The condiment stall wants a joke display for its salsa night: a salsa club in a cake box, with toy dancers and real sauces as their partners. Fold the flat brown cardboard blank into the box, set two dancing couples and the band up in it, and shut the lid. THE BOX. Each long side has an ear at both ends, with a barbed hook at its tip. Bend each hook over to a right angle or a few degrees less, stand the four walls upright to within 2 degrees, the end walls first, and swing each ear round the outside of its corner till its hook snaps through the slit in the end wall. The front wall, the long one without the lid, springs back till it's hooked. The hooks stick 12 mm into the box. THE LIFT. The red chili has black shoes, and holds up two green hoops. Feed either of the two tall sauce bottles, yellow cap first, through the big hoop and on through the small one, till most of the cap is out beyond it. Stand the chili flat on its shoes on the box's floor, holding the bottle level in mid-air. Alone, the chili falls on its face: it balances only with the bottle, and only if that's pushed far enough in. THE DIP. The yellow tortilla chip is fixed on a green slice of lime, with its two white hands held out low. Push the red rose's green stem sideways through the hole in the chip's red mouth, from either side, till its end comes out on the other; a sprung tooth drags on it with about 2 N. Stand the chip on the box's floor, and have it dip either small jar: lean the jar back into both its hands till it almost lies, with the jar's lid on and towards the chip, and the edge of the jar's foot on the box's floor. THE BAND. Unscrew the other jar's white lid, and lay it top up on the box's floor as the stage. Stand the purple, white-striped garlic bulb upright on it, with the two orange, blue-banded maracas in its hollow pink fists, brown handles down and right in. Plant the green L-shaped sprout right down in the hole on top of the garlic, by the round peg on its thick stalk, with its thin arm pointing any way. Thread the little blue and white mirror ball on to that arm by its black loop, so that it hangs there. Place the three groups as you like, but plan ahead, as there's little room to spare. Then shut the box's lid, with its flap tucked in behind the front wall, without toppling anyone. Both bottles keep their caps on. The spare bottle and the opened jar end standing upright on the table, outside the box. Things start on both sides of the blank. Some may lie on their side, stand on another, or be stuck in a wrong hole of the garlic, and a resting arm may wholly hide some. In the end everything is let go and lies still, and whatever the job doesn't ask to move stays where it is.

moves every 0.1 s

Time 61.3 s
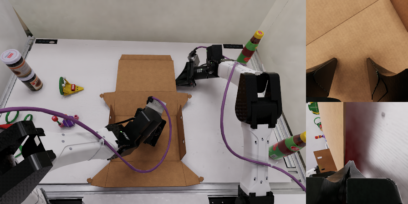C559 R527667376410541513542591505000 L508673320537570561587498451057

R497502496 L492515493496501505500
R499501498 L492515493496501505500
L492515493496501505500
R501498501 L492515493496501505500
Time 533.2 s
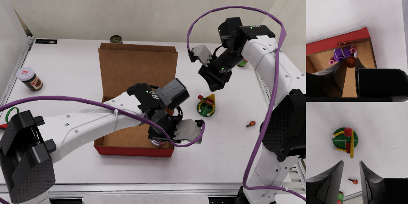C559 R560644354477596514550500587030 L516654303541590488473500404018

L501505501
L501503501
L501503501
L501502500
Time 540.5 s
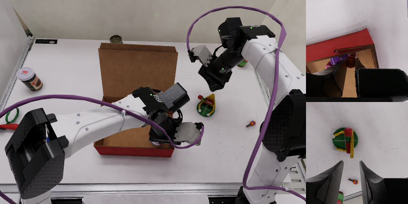C559 R560644354477596514550500587030 L516660303539591487473498404018

hold
hold
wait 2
L499500500500500500514
L499500500500500500510
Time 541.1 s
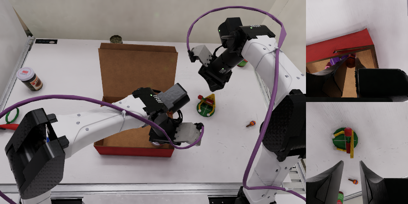C559 R560644354477596514550500587030 L516660303539591487473498404023

L499500500500500500509
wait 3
L498494502
L496489503
L491480505
L487471506
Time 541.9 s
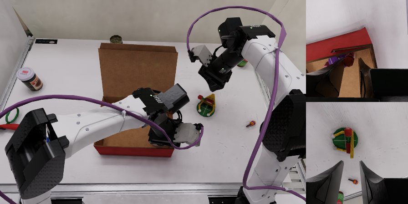C559 R560644354477596514550500587030 L515660302537592486473496404027

L484458507
L481448509
L478442510502500497500
L477441508502500497500
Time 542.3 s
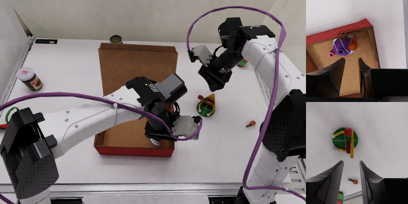C559 R560644354477596514550500587030 L512651305537592487474497404027

L479450504
L482459501
L486472499
L489479498
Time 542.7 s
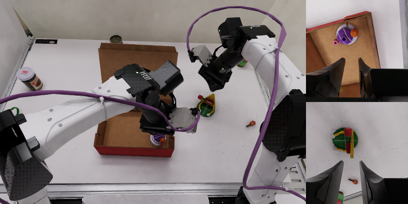C559 R560644354477596514550500587030 L508643306537592487474497404027

L492482499
L494482500500501497500
L495482501501501497500
L496482501501501496500
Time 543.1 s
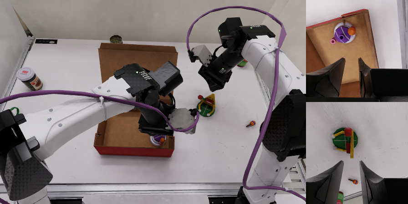C559 R560644354477596514550500587030 L508643305536592486473496404027

L496482502501501496500
L497482502501501496500
L497482502501501496500
L497482502501501496500
L497482502501501496500
L497482502501500496500
L497482502501500496500
L497482502501500496500
L497482502501500496500
L497482502501500496500
L497483502501501496500
